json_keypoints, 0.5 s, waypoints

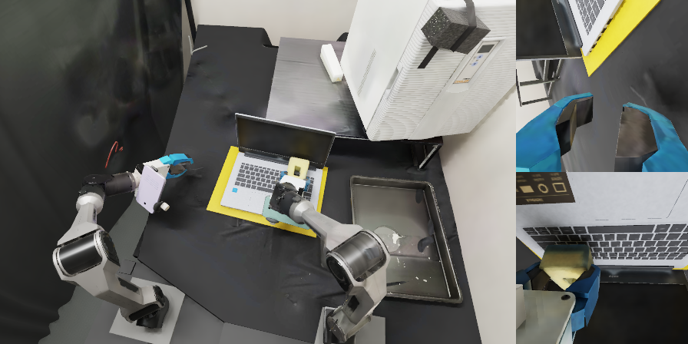R 438 -134 62, 62 -12 -78, 19 98 0, 59. L 448 240 90, 59 -60 -54, -38 38 -84, 28. Camera -111 -40 969, 53 3 -85, 8 -100 1
{"right": {"points": [364.0, -119.2, 154.6, 431.1, -172.2, 61.7, 445.8, -95.1, 61.5]}, "left": {"points": [377.0, 312.4, 154.8, 438.7, 249.4, 69.9, 457.0, 230.9, 110.6]}}

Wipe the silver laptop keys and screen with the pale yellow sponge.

{"right": {"points": [327.1, -183.4, 177.9, 397.7, -214.9, 84.1, 404.0, -176.9, 84.0]}, "left": {"points": [376.9, 312.5, 154.8, 438.8, 249.6, 70.0, 456.9, 231.3, 110.3]}}
